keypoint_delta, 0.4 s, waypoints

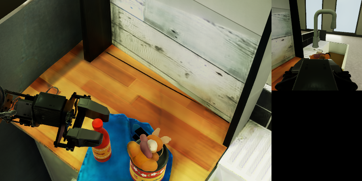R -56 511 320, 98 5 -19, -19 -2 -98, 31. Camera 624, 0 80 60, 100 0 0

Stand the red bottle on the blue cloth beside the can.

R491448488503496520498499485
